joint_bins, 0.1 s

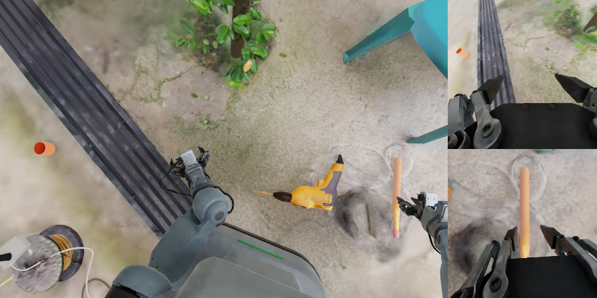R joints -63 35 2 70 39 -32 -19, 380 -477 66, 32 10 -94, 29 -96 0, 51. L joints 96 -77 -19 -125 -44 27 -78, 262 360 257, 36 61 -71, 71 -67 -21, 101. Camera 281 95 1189, 4 14 -99, 34 -93 -12

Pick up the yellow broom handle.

137 134 125 121 125 124 127 114 128 128 128 128 128 128 128 255
